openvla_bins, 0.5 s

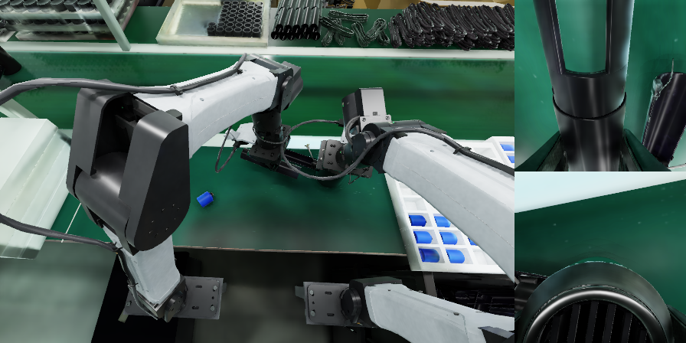R 206 -24 538, 10 7 99, 98 18 -11, 73. L 43 -25 540, 16 52 84, 40 -81 43, 34. Camera 549, -1 -46 -89

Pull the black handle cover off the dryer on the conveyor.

128 128 128 128 128 128 81 126 142 151 127 128 127 0
